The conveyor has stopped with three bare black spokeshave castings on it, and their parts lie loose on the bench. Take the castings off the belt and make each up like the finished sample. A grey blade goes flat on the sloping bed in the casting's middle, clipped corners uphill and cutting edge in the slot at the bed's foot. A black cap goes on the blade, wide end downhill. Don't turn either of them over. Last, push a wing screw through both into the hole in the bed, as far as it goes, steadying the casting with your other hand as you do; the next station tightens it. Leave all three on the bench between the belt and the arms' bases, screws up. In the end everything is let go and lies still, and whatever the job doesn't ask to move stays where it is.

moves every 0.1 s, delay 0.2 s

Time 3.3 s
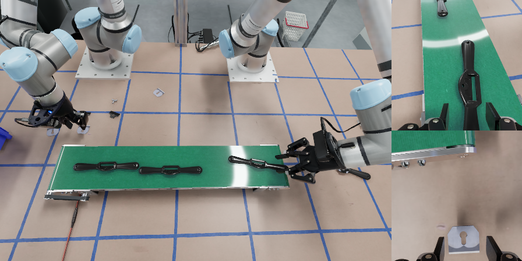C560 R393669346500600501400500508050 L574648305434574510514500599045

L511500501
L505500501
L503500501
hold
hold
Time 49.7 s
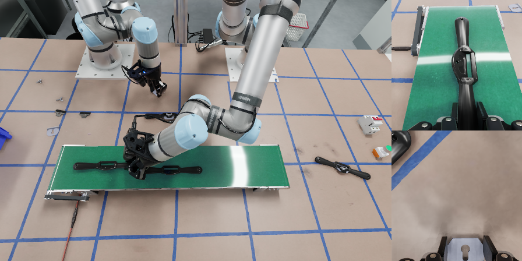C560 R462676398500600500425500566043 L450657305433575498496499600024

R480478477486493506490 L492503593499523499490
R477481475485492507490 L492525602499525500490
R476484474484492508490 L492541605499526500490
R475487473484491508490 L492548601499525501490
R475489473484491509490 L493549596499523502490
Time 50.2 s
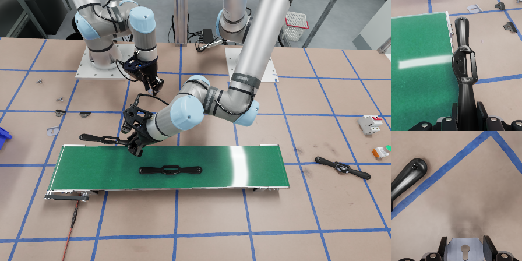C560 R458670393496600491421503562043 L449655323435575509512499599024

R474491472484491509490 L494546573499518502490
R474492472484491509490 L496543551500513502490
R474493472484492510490 L497535531500508502490
R474493473484492510490 L498526516500504501490
R474493473484492510462 L498515507
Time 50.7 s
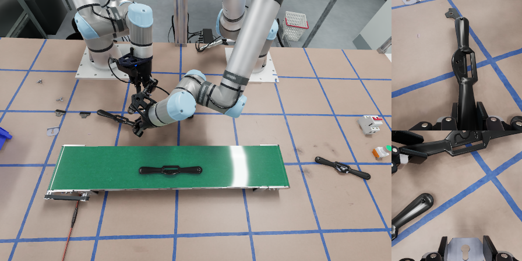C560 R449666384489595472415505553040 L447671352438575524536499593024

R475492473485492511468 L499508503
R475492474485492511483 L499503501
R500500500500500500500 L500500500
R500500500500500500500 L500500500
R504501505503501498500
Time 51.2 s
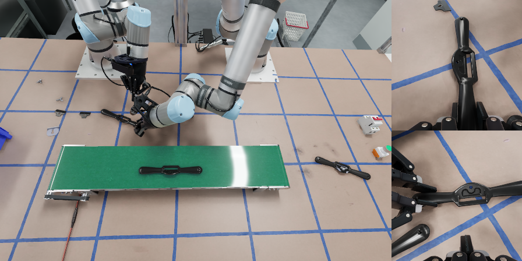C560 R443664377483589457411504545002 L447676355439574526538499593024

R503500502
R502499501
hold
hold
hold
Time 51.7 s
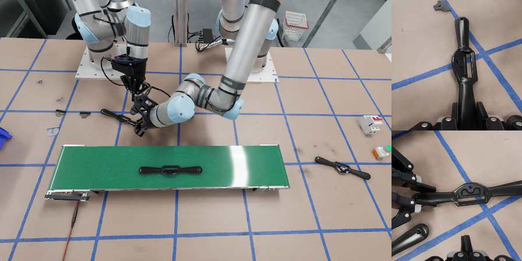C560 R442664377483589458411504545000 L447676355438574526538499593024

hold
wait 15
R502501502504501498540
R503503504507502496540 L499499499
R508506510517506491540
R511508514526509486540
